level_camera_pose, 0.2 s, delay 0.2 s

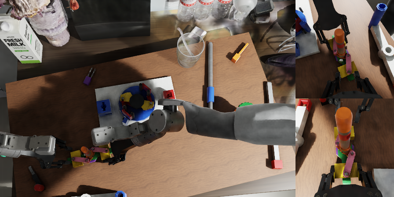R -127 957 154, -69 70 -18, -25 1 97, 45. L -232 918 137, 71 71 -5, -6 -1 -100, 31. Camera 1042, 0 95 32, 100 0 0
R468739288431570482475501597045 L442729284571571495494499400031

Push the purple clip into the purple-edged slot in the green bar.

R468739288431570482475501597033 L441726302566571527538500407034
